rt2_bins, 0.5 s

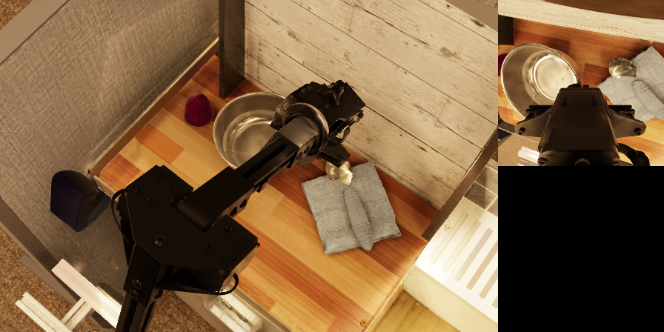R 364 33 66, -3 23 -97, 17 -96 -23, 4. Camera 29 -156 843, 33 26 -91, 63 -78 0

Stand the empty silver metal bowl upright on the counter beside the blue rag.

0 133 125 117 128 128 128 255
